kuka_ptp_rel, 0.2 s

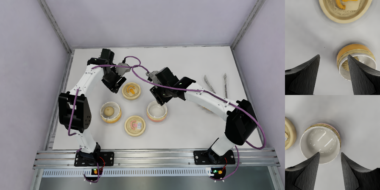R joints 43 92 73 -39 -1 1, 278 -44 127, 38 37 -85, 68 -74 -1, 41. L joints -13 103 88 -59 12 36, 358 210 116, 22 -26 -94, -76 -64 0, 52. Camera -172 36 968, 49 2 -87, -1 -100 -2

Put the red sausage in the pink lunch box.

R: PTP_REL {A1 -8.17, A2 -4.49, A3 -3.58, A4 -2.74, A5 -1.90, A6 -3.73}
R: GRIP(39.9)
L: PTP_REL {A1 -4.33, A2 8.59, A3 11.76, A4 -3.68, A5 -0.09, A6 0.94}
L: GRIP(51.9)
